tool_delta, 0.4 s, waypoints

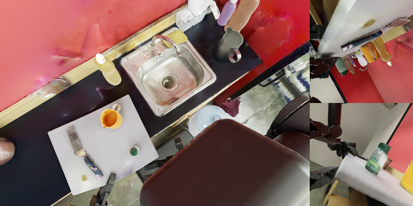R -46 876 -135, -97 0 -26, -13 86 49, 61. L -198 875 -138, 38 0 92, 46 -87 -19, 37. Camera 885, 0 98 22, 100 0 0

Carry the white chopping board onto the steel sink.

R500500500500500500499 L492503504502504500463
